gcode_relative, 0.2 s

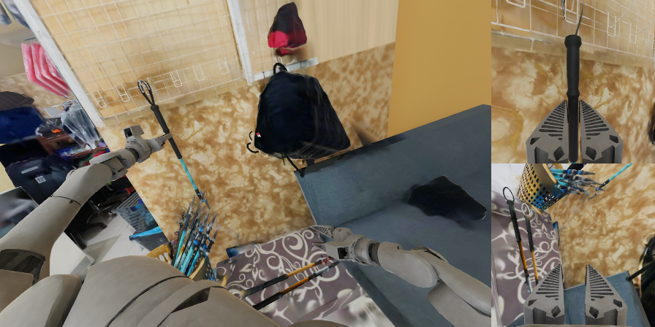R 506 170 542, 41 78 -48, 57 19 80, 59. L 442 832 1092, 91 42 5, 41 -91 4, 27. Base. Head 35 27. Camera 16 45 1152, 73 58 -38, 51 -82 -26

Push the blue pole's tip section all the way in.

T1 G91 G1 X0.0 Y0.0 Z0.0 A0.0 B0.0 C0.0 S60.2
T2 G91 G1 X-0.9 Y0.6 Z-0.4 A0.2 B0.0 C0.0 S0.0
